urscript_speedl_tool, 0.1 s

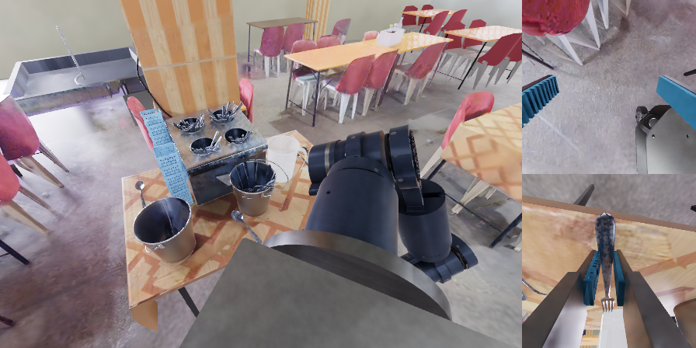R 300 724 608, -23 93 30, -81 -1 -59, 13. L -412 730 -352, -48 85 22, 41 0 91, 92. Base. Head -66 42. Camera 765, 0 67 74, 100 1 0

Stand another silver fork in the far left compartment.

speedl(in_tool([0.021, -0.013, -0.059, 0.23, 0.03, 0.41]), a=5) # right
rq_move(237) # right
speedl(in_tool([0.000, 0.000, 0.000, 0.00, 0.00, 0.00]), a=5) # left
rq_move(1) # left
set_base([0.000, 0.000, 0.00])
set_head([0.00, 0.00])
